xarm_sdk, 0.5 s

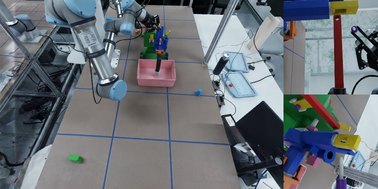R 484 -142 422, 65 33 -68, 56 39 73, 13. L 329 -18 364, 25 -97 -3, -3 -4 100, 17. Camera 420 -1132 1012, -3 57 -82, 100 5 0
right.set_servo_cartesian([484.3, -142.1, 422.5, 133.3, 4.1, 120.7])
right.set_gripper_position(129)
left.set_servo_cartesian([328.7, -17.9, 363.8, 91.9, -2.4, 14.7])
left.set_gripper_position(165)

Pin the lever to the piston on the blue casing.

right.set_gripper_position(3)
left.set_servo_cartesian([333.5, -30.6, 372.0, 89.9, -0.1, 14.6])
left.set_gripper_position(0)
